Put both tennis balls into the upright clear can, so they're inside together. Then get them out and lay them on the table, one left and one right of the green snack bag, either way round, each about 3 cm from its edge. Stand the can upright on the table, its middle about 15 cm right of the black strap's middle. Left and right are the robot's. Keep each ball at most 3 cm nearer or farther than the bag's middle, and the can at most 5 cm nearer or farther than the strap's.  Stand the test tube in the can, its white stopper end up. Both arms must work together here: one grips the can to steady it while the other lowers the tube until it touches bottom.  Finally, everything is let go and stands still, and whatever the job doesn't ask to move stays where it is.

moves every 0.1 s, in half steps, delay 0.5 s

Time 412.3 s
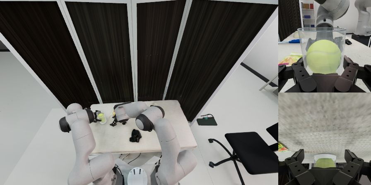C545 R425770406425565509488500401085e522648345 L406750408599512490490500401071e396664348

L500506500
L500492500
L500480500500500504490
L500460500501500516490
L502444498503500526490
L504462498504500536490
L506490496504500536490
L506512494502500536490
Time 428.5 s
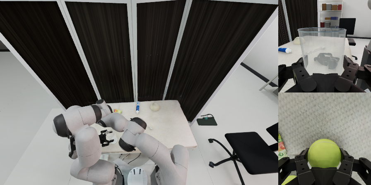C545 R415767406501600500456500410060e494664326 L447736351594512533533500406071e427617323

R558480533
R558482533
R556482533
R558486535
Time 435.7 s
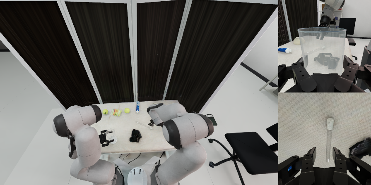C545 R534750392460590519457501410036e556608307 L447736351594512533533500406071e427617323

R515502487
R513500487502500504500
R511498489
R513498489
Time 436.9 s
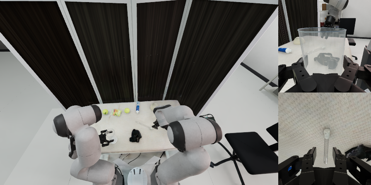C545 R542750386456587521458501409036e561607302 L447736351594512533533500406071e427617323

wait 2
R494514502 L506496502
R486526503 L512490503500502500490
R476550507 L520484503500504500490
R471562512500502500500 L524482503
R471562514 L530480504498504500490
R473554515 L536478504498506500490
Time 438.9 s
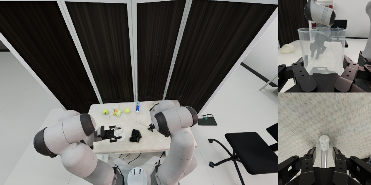C545 R533768388456587521457500410034e549615323 L467726355597512521521500402071e428608301

R500488500500500500482 L544496508
R500474500 L544498508500504500490
R500446498 L544500508500506500490
R500428496 L544500508500506500490
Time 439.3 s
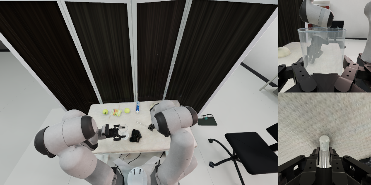C545 R533769388456587522457500410018e549615323 L476724356598511516516500401071e429607300

R504422494498502496490 L542502510500506502490
R508426494496504494490 L542500508500506502490
R512430493493506490490 L542500510500506500490
R515430491493506488490 L543502510500504500490
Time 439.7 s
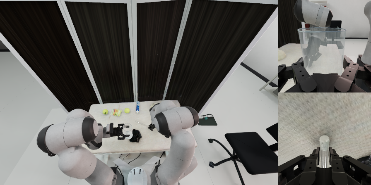C545 R533766389456587522457500410018e550614320 L485724357599511512512500401071e432607300

R521430489491508483490 L544506508498506500490
R525430487489512481490 L544504508
R531434486485514477490 L542504510500506500490
R533434488483514475490 L542504508500506500490
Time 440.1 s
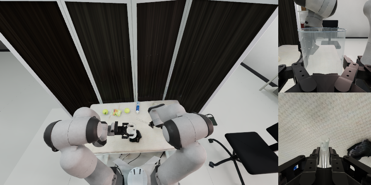C545 R534751389459589521455501411018e557608305 L494723359599512507507500400071e436608302

R533434488481514473490 L542506508500506500490
R531434490481514473490 L542508510500506500490
R533434490481516473490 L544510508
R533434490481516475490 L542510510500506502490
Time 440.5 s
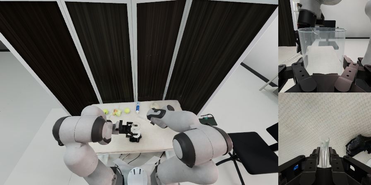C545 R538736387471594518448500414018e563605289 L503724360599511503503500400071e441609306

R535434490481514475490 L542512506500506502490
R533432490479514477490 L540512510500506500490
R531432488477516477490 L540518510500506500490
R531432490477518477490 L538520508500506500490
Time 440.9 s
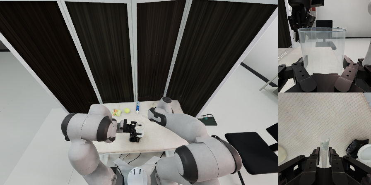C545 R544723385491599507439500421018e562605277 L512725361599511498498500400071e446611309

R525436489475518475490 L538522508500506500490
R519438487473516477490 L536522506500506500490
R507440486471516476490 L536524508500506500490
R501444488473518477490 L534524510500506500490
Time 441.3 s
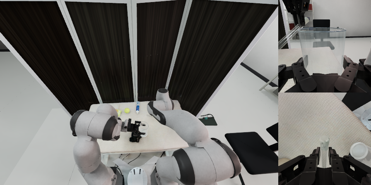C545 R551710382508599492431500428018e559605276 L521728363599512493493500400071e452613313

R491450485471518478490 L530528508500506500490
R485454483471518480490 L528532508500506500490
R477460483469518480490 L524534505
R471464482469518482490 L524534507502504500490
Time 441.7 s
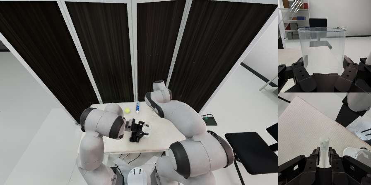C545 R555698380521594475423500436018e558605281 L528732363599512489489500401071e458617318

R457470482469518482490 L516534505
R451474479471518484490 L512534505500502500490
R467484488482510491490 L504520502
R472490490486508495490 L502510502
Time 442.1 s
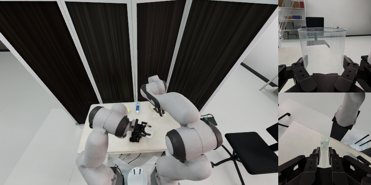C545 R553687375531581449414500449018e557606297 L535739365598512484484499401071e465623324

R473490486486508495490 L502506504
R465492486484508493490 L502510504
R468496494488506493490 L502512502
R484492495492506498490 L502504504
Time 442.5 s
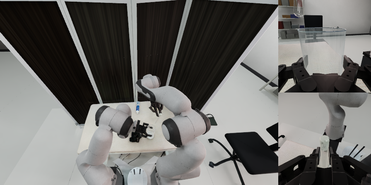C545 R545682371532564430409500459018e556609311 L538747365598512482482500402071e469629328

R492498498 L500502502
R494506496498502498490 L500504502
R490510493496502496490 L500506502
R490512495496502498490 L500506502
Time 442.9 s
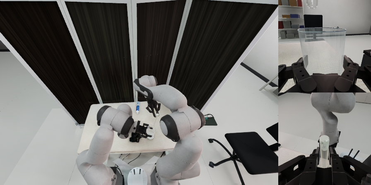C545 R539682369531556423407500463018e555612317 L538748365598512482482500402071e470630330

R490508495496504500490 L500504502
R492506496 L500506502
R496502498 L500506502
L500506502
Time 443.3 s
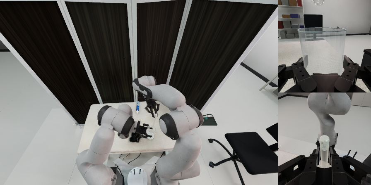C545 R536682369529552420406500466018e554613320 L538750365598512482482500402071e471631331

L500506502
L500506502
L500506502
L500506502
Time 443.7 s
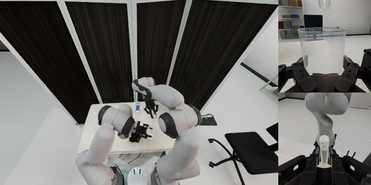C545 R535684368528550418405500467018e554614322 L538750365598511482482500402071e471632331

L500506502
L500506502
L500506502
L500504502
R500514500 L500504502
R500528500 L500506502
R500554500 L500506502
R500568500 L500506502
R502574498504500500490 L500504502
R504572494506500500490 L500506502
R507568490508498500490 L500506502
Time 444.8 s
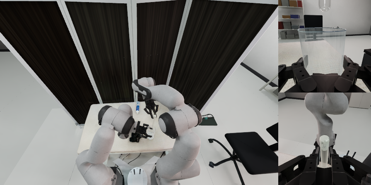C545 R535686368528550418405500467018e554614322 L538750365598511482482500402071e471632331

R507570488508498502490 L500506502
R505570490508498502490 L500506502
R507566490508500502490 L500506502
R504540496 L500506502
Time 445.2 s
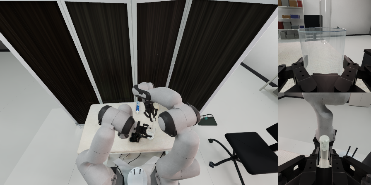C545 R534698367528550418405500468018e554615324 L538750365598511482482500402071e471632331

R504534498 L500504502
R502532500504498500490 L500504502
R502540498 L500506502
R504534496 L500506502
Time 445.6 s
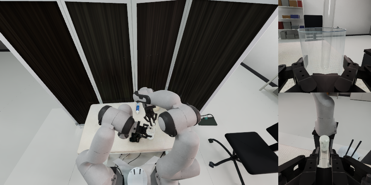C545 R535714365527555421405500468018e554615324 L538750365598511482482500402071e471632331

R502522500502500500490 L500506502
R502520502 L500506502
R502518500 L500506502
R502514500502498502490 L500506502
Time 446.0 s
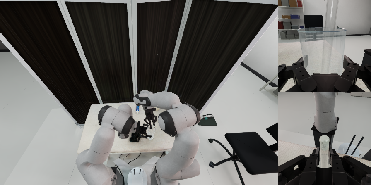C545 R536721364526558423405500468018e554615324 L538750365598511482482500402071e471632331

R502514500 L500506502
R502514500 L500504502
R502514500 L500504502
R502510502 L500506502
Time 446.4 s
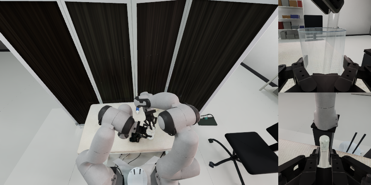C545 R536726363526558423405501468018e554616325 L538750365598511482482500402071e471632331

R502510502 L500506502
R502510502 L500504502
R502510502 L500504502
R502510502 L500504502
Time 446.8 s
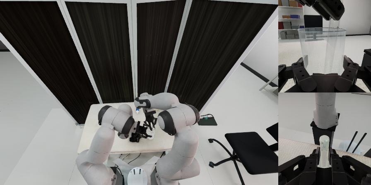C545 R536728363526559424405500468018e554616326 L538750365598511482482500402071e471632331

R502510504 L500504502
R502510504 L500504502
R502510504 L500504502
R502508504502500500534 L500504502
R502508504502500500534 L500504502
R502508504502498500533 L500504502
R502502500500498500524 L500504502
R497492512500500500516 L500504502
R493484522500500500507 L500504502
R488468537 L500504502500502502514
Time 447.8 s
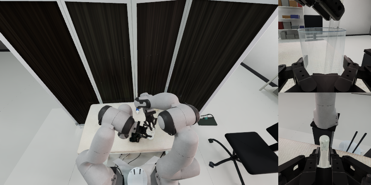C545 R536729363526559424405500468023e554616326 L538750365598511482482500402071e471632331

R484460545 L500504502500502502514
R483452547 L498504502500500502514
R486448543 L498500500500500500507
R488446537 L484494503
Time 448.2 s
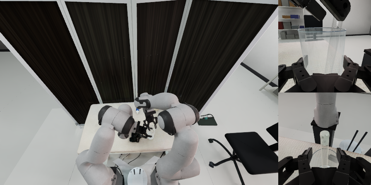C545 R536729363526560424405500468052e554616326 L538750365598511482482500402071e471632331

R490442536 L468492506
R493454526 L443490511
R495466520 L431488510
R498488508 L435484508
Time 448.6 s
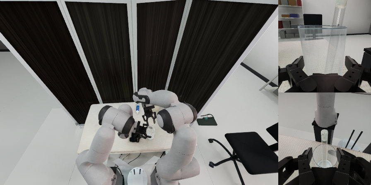C545 R533720373526560424405500468052e553618329 L538751366597512481481500402085e471633332

R498496504 L448480507
L462482504
L480490501
L482492499
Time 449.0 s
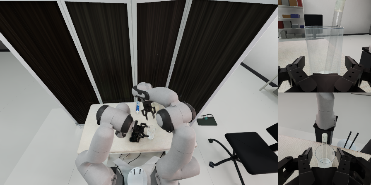C545 R531709379526560424405500468052e552620331 L531750368598512482482500402084e468632333

L482490501
L478486503
L480486503
L486490499
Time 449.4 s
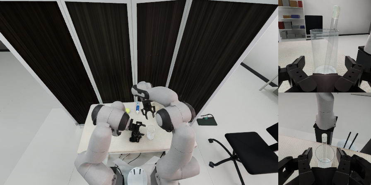C545 R530708380526559424405500468052e552620332 L521747370598512482481500402084e463630333

L486492499
L486492501
L484490501
L490492499
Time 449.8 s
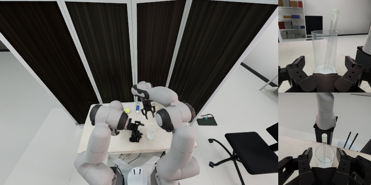C545 R530708380526559424405500467052e552620332 L517745370598512482481500402084e461629333

L496496498
hold
hold
hold
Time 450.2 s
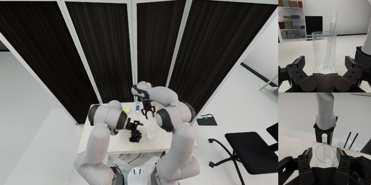C545 R530708380526559424405500467052e552620332 L515744371598512481481500402084e460628333

hold
hold
hold
hold
